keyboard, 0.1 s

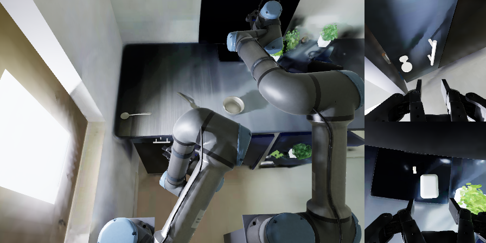R 353 859 939, -1 94 35, 99 -5 15, 59. L -91 1044 423, -76 28 58, 1 91 -42, 34. Camera 1146, -1 87 49, 100 1 0

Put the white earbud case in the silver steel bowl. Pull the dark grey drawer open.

R> f6 w2 x1 L> a2 f3 w6 x11
